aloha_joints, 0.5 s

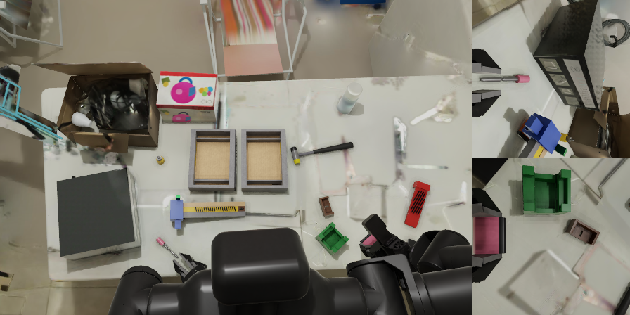R joints 17 -108 55 -130 -61 2 -20, 161 -383 101, 31 14 -94, 61 -79 8, 44. L joints 39 13 -36 -90 9 -39 75, 129 220 48, 64 65 -41, 72 -70 2, 20. Camera 36 23 1308, 33 0 -94, -3 -100 -1
[0.681, 0.222, -0.630, -1.565, 0.155, -0.681, 1.316, 0.19, 0.291, -1.881, 0.967, -2.270, -1.072, 0.028, -0.342, 0.41]

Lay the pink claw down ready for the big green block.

[0.891, 0.512, -0.605, -2.111, 0.403, -0.506, 1.197, 0.20, 0.274, -1.915, 0.927, -2.346, -0.886, 0.034, -0.417, 0.00]
